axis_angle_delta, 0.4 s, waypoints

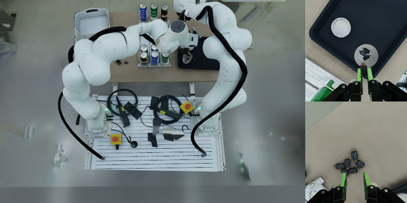R 663 -236 64, 0 0 -100, -55 -84 0, 33. L 352 -219 131, 14 -28 -95, -81 -59 5, 13. Camera -242 6 1151, 24 0 -97, -1 -100 0

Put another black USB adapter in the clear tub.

right position: 0.0 0.0 0.0; gripper: 3.3
left position: 0.2 -1.1 -1.2; rotation: -0.76 -0.32 0.56 0.6; gripper: 0.0
